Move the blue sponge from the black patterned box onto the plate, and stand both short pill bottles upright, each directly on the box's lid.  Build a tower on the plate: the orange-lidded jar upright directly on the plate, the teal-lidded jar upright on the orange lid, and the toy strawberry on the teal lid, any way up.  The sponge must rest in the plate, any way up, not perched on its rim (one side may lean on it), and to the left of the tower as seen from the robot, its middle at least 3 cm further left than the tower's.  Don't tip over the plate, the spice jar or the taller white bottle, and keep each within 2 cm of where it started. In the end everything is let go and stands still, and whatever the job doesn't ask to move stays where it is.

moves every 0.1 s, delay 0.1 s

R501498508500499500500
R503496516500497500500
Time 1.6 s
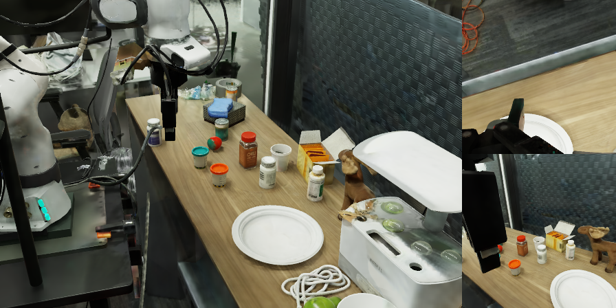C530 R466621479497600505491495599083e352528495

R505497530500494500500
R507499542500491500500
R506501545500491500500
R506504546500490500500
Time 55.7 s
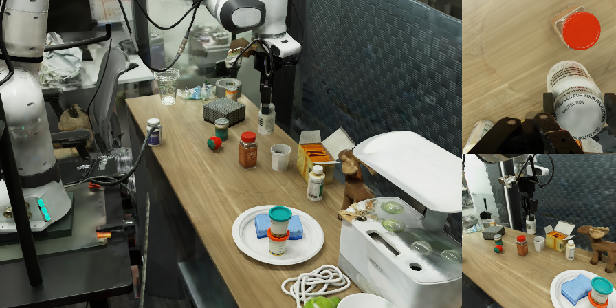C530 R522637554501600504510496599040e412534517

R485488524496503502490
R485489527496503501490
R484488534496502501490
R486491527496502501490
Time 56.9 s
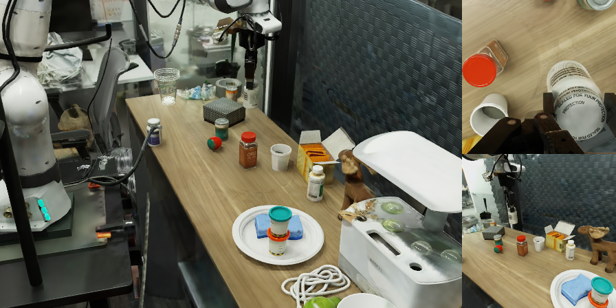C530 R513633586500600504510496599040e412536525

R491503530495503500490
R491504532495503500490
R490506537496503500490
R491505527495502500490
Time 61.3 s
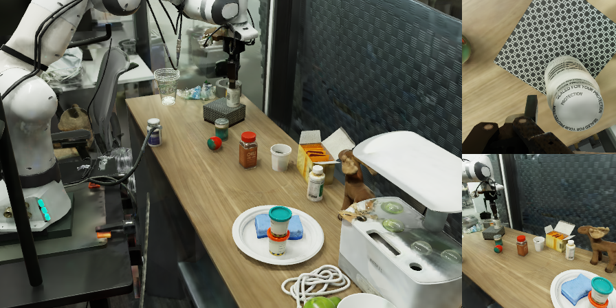C530 R502653636501600502513498599064e420556549

R469467457
R460474449
R455482446
R462489456
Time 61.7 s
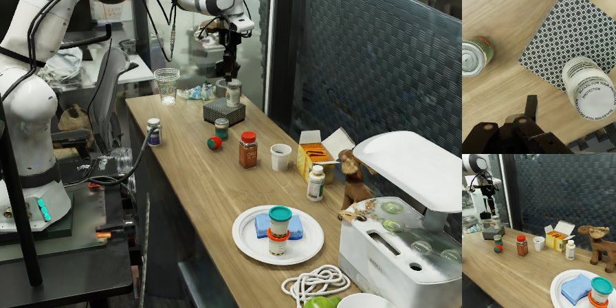C530 R496644627501600500513500599064e415548543

R462495458
R460499458
R457502456
R464500463
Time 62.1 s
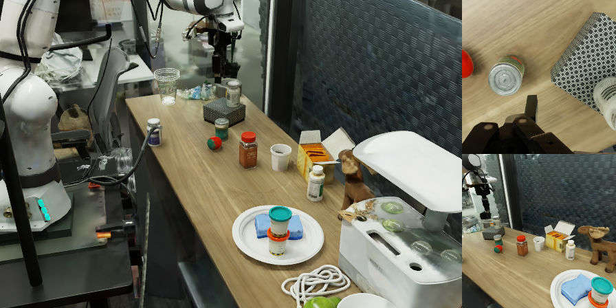C530 R488644618500600499513501599064e409540537

R461501463
R458502464
R454504462
R460502469
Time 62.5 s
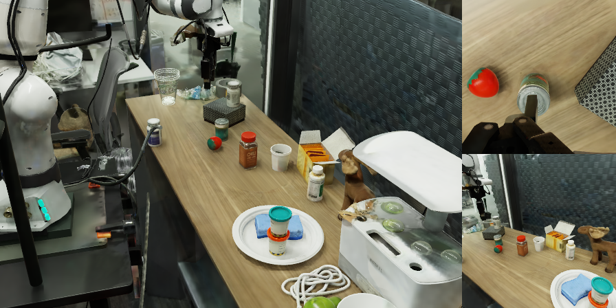C530 R479646610500600499513501599064e403534530

R458503471
R455505472
R450508471
R458505475
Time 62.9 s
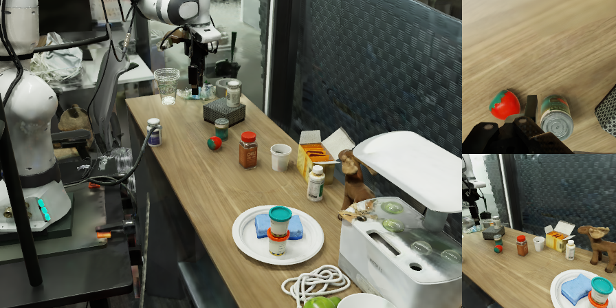C530 R469649604499600499513501599064e397531525

R457506476
R456508477
R451511476
R460508479
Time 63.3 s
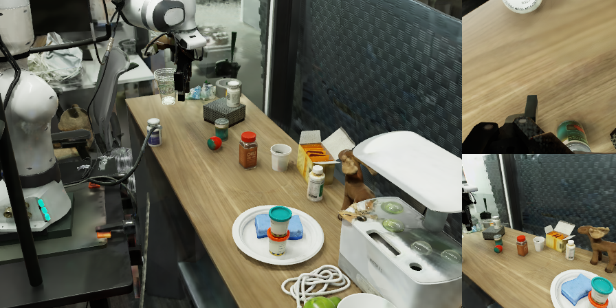C530 R459652599499600499512501599064e392528521

R459509480
R460510482
R459512483
R465509485
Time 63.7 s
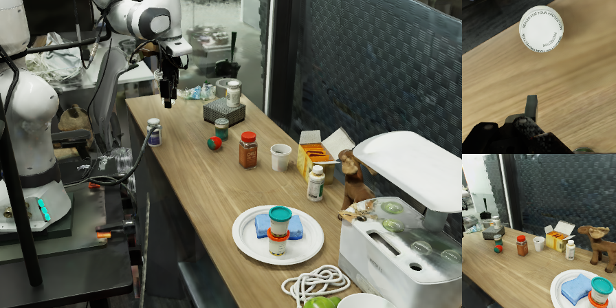C530 R449656595500600499512501599064e388527518

R470509487
R475508488
R478507490
R480506491
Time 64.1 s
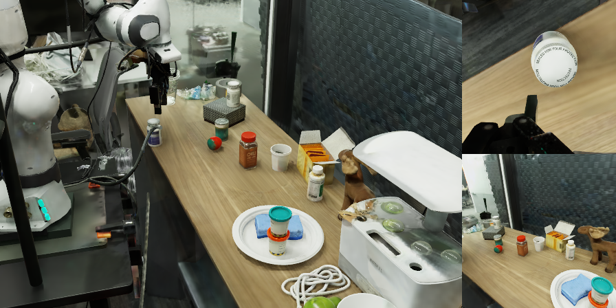C530 R443660593500600499512501599064e385526516

R482505492
R484502493
R486503493
R488503493
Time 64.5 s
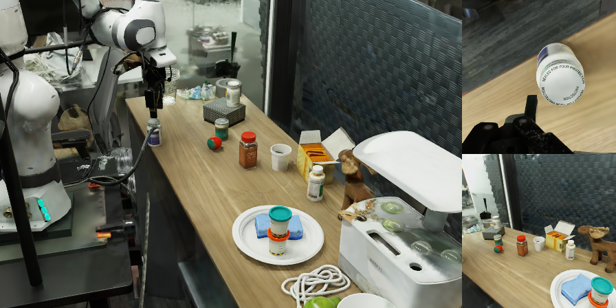C530 R440663593500600499512501599064e385526516

R488505493
R489504494
R490503495
R491501496
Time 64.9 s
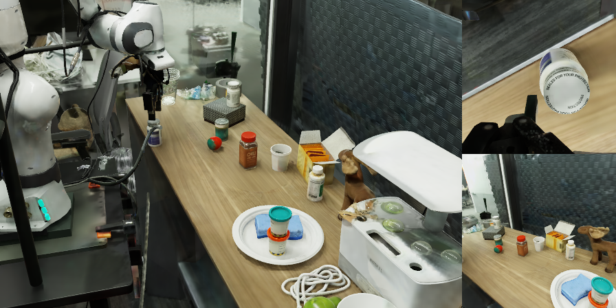C530 R439664592500600499512501599064e385526517

R492500496
R493499496
R493499496
R494499496
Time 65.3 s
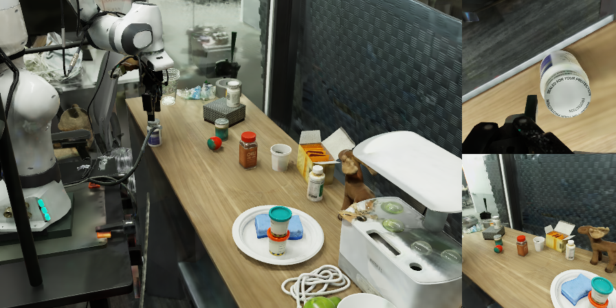C530 R438665592500600500512500599064e385526516

R496497497
R498497497
R500497498
R501498499
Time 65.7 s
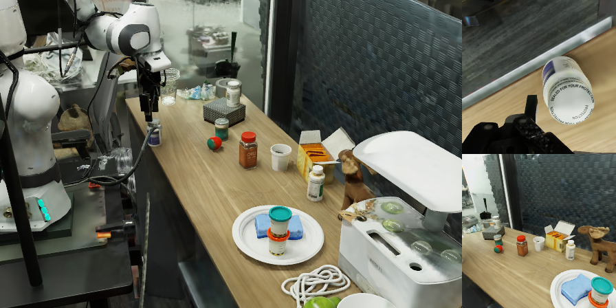C530 R437664591500600501513499599064e384526515

hold
hold
hold
hold
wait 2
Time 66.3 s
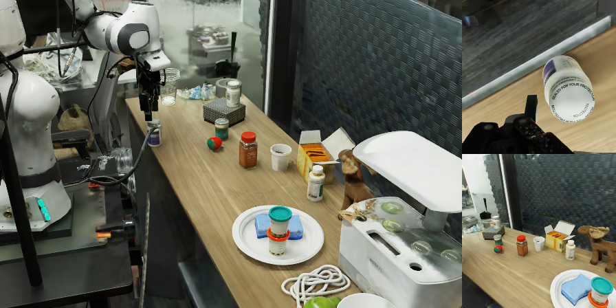C530 R437664591500600501513499599064e383526515

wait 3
R501508499
R501514498499499500500
R502518498
R502521499
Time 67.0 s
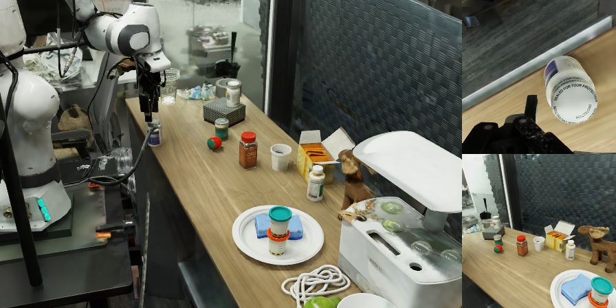C530 R437666591500600500513500599064e384526516

R502516500
R502511500
R503506500
R503502500
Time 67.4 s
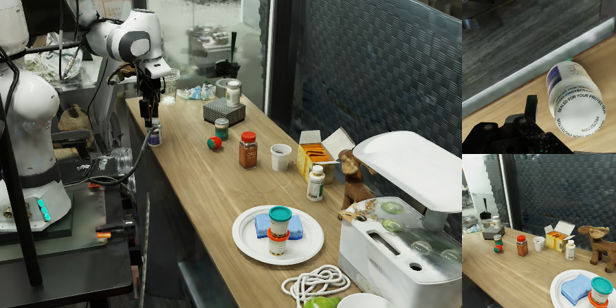C530 R436669590499600500514500599064e386527518

R503501500
R503501500
R503502500499499499460
R502502500499500499460
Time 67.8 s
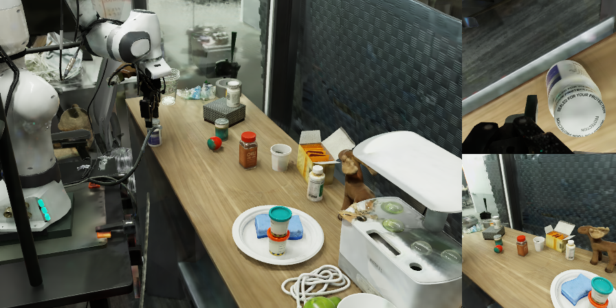C530 R437669590500600500513500599061e386527518

R501502500500500500460
R501501501500501500469
R501500501500501500478
R500500501500501500480
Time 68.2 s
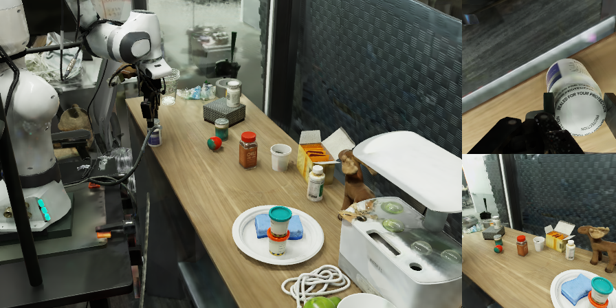C530 R437670590500600500512500599040e387527518

R502493501500501500480
R503485501500501500480
R517475503500500500490
R529465504499499500490
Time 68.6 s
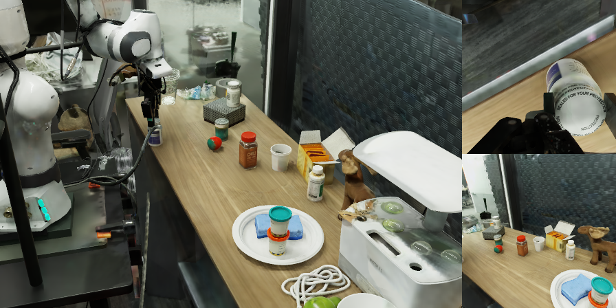C530 R439668591501600501513499599040e387527518

R538462505499497501490
R543463505499495501490
R542468506499495501490
R540474510498494502490
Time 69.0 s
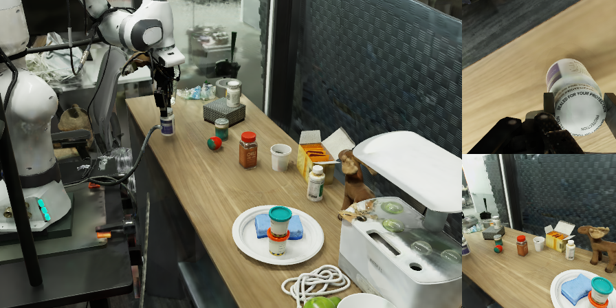C530 R451659594502600502512498599040e388527518

R539478515498494502490
R539482518497493503490
R539485523497493503490
R538486527498493503490
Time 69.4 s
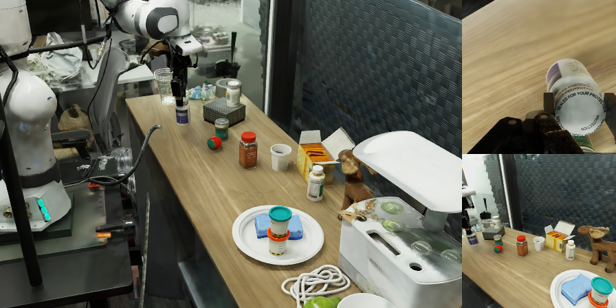C530 R463653598502600501509498600040e392528521

R537487530498493503490
R534488533498493503490
R532489537498493502490
R530489539498493502490
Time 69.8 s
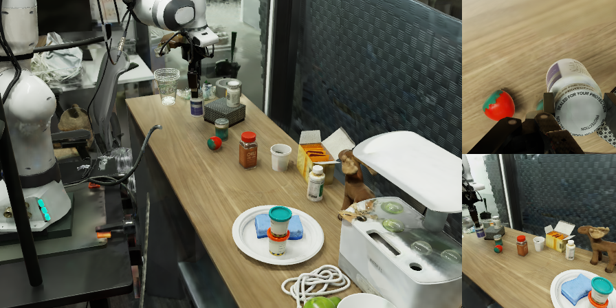C530 R474649607502600502505498600040e399532527

R526492542497493502490
R521493546497493503490
R518495548498493503490
R514499547498493503490
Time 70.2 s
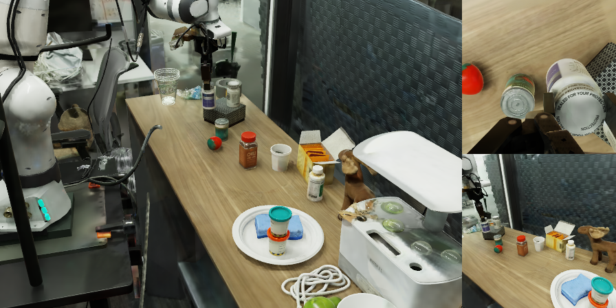C530 R482647619502600502502498600040e406537534

R510501543498494502490
R507503537497494502490
R504502529497495502490
R501504522497495502490
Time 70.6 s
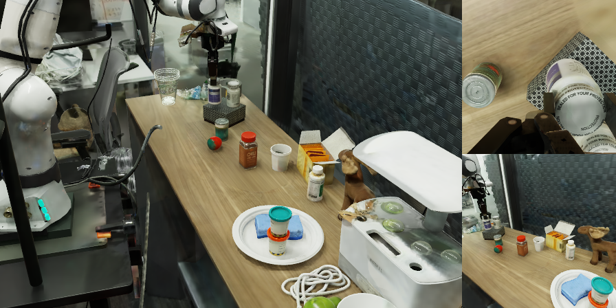C530 R485649630501600501499499600040e411543541

R499505516498496501490
R497506512498496501490
R496505510498497501490
R496503509498497501490
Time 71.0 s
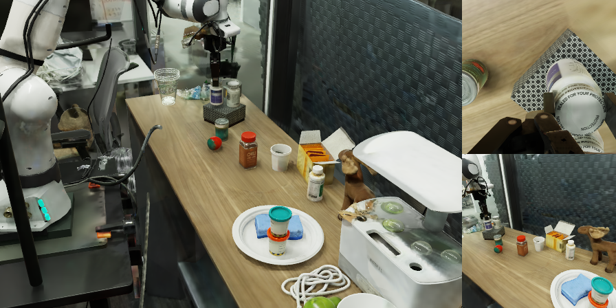C530 R486652633501600501498499600040e414547544

R496503508498497501490
R495504506498497501490
R495505505499497501490
R494502504499497501490
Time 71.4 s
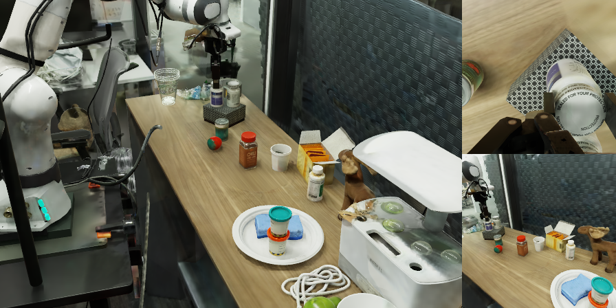C530 R487654633501600500498500600040e415548545

R495500505
R495498505
R495498505
R495498505
R495498505
R495498504
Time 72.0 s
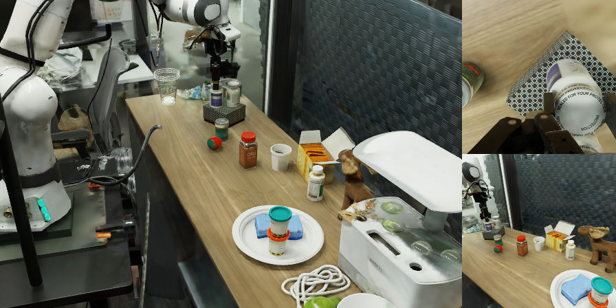C530 R486655634500600500497500600040e415548545

R496498503
R498498500
R500498498
R500499497
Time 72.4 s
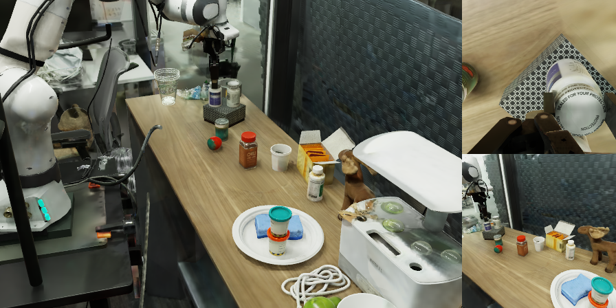C530 R485654635501600500495500600040e414549546

R500499498
hold
hold
R498500501
